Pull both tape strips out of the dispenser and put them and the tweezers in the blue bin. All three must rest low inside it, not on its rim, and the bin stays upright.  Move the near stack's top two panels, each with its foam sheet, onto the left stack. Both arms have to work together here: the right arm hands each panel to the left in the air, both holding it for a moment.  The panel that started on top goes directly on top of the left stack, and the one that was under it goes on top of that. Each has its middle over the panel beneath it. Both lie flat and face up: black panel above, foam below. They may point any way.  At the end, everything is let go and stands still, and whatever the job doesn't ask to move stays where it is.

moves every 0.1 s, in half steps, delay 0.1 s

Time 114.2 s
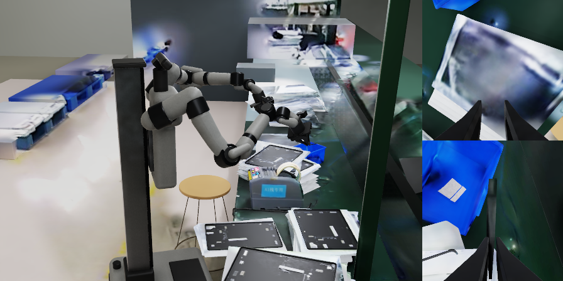C520 R606683741551581530583464457008e516672685 L569674804540591489413534465022e466629835

R490510574495488505494 L498502500
R492512566495490503494
R496514559496490501494
R498518551498492500494 L498502500
R501520546499492498494
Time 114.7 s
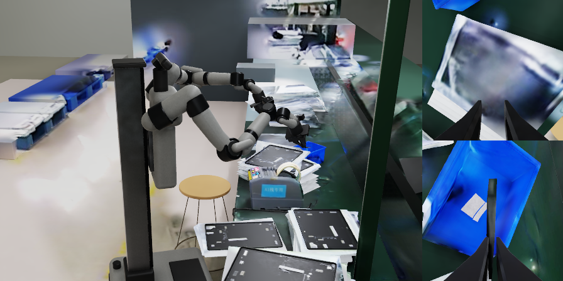C520 R604691753543586528587468463008e518670693 L569674804540591489413534465022e466629835

R503524538499492496494
R503526530501494496494
R503516523
R503508521
R506504520501496496494e501500506
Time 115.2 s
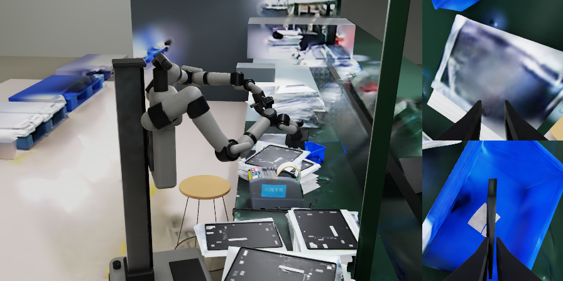C520 R605699757542586528588468465008e516672698 L569674804540591488413534465022e466629835

R505502522503496497494e502498507
R504502519503496497494
R503494521501494494494
R503496521503494495494
R503500521503496497494
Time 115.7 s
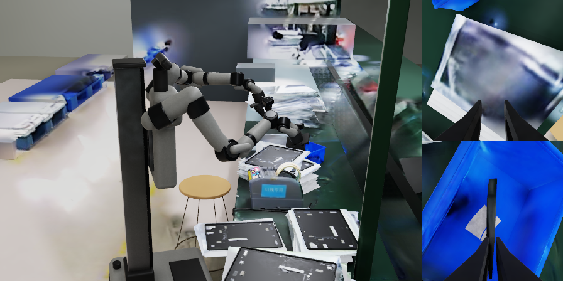C520 R606703758543586528588467466008e516672699 L569674804540591488413534465022e466629835

R502502519
R501492521503496497494
R502486519503496495494
R502484517503496495494
R502484517503496497494
